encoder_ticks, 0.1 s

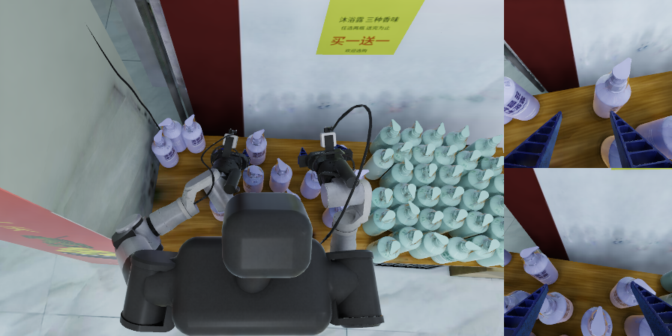R joints -11 -8 -7 -137 -15 88 -92, 438 -224 354, 79 12 -60, 15 -99 -1, 103. L joints -33 29 -47 -106 -2 65 36, 480 53 241, 77 -18 -62, -23 -97 1, 62. Camera -40 3 1474, 34 -1 -94, -1 -100 0
1925,1956,1970,484,1878,3046,1001,103,1675,2383,1514,838,2022,2785,2455,62

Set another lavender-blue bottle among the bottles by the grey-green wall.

1925,1956,1970,484,1878,3046,1001,103,1657,2391,1500,847,2052,2748,2487,63
